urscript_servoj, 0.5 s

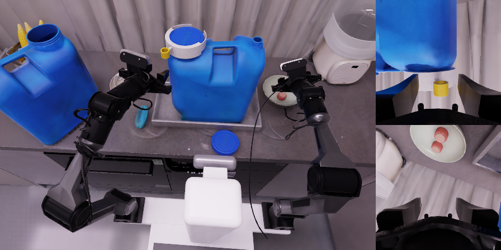R joints -1 86 -76 -9 27 -11, 455 -328 234, 84 -12 -52, -7 94 -34, 59. L joints -23 67 -85 -1 43 1, 323 161 384, 87 -37 -32, 40 92 0, 53. Camera -155 43 857, 52 3 -85, 4 -100 -1
servoj([-0.0205, 1.4970, -1.3238, -0.1613, 0.4771, -0.1957]) # right
rq_move(79) # right
servoj([-0.4009, 1.1739, -1.4858, -0.0230, 0.7430, 0.0223]) # left
rq_move(96) # left

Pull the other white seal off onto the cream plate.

servoj([0.3811, 1.2330, -1.4074, -0.5329, 0.8005, -0.3316]) # right
rq_move(77) # right
servoj([-0.3962, 1.2233, -1.6384, -0.0110, 0.8290, 0.0074]) # left
